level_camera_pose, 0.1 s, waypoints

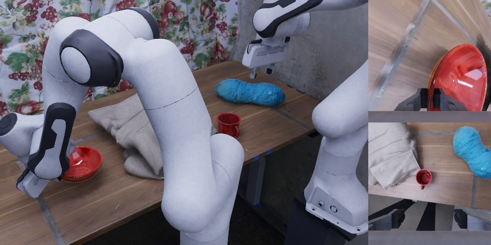R 275 569 1216, -10 99 -7, 76 12 64, 78. L -389 772 899, 22 91 36, 49 -42 77, 8. Camera 856, 0 54 84, 100 0 0
R569642554490599493576512564078 L403693475522591536549458577008

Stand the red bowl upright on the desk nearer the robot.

R569644562484598489572519567078 L409690463523591535549458576000
